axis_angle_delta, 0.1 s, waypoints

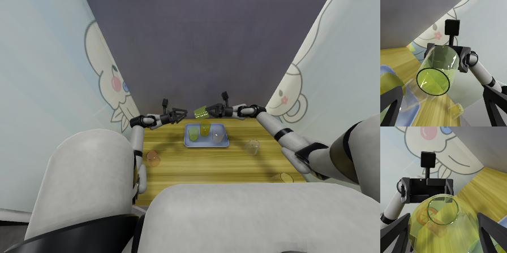R 578 -34 230, 16 99 -1, 69 -12 -72, 71. L 555 92 226, 26 -96 10, -62 -8 78, 89. Base. Camera 67 57 626, 70 1 -72, -1 -100 -2

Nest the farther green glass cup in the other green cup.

right position: -0.4 1.3 -0.9; rotation: -0.79 -0.42 0.45 12.3; gripper: 3.0
left position: -2.6 3.0 -0.6; rotation: 0.83 -0.44 -0.34 13.8; gripper: 9.0
base: 0.0 0.0 0.0
